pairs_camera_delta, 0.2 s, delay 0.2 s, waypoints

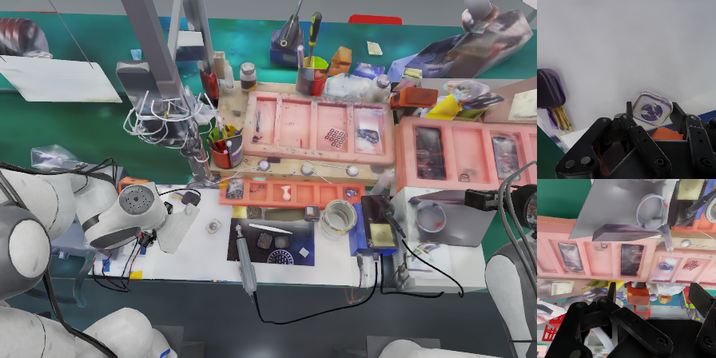R 447 32 719, 3 -12 99, -100 -2 3, 88. L -328 156 1085, -13 33 94, -46 82 -35, 51. Camera 1075, 2 -39 -92

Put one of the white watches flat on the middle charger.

L: position x=+15 y=-7 z=-10 rotation rx=+0.0 ry=+0.1 rz=+0.2 grip=-40
